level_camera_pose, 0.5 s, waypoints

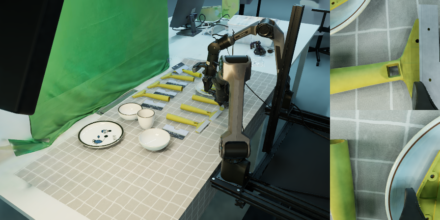R 226 710 1407, -8 100 -4, 44 7 90, 39. L 283 717 1244, 21 83 51, 80 15 -57, 18. Camera 746, 0 52 86, 100 0 0
R556677602492600496544507590039 L571679561521583551580515443018

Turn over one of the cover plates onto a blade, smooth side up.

R557681602492600495544508589038 L570681560520584550581514443005
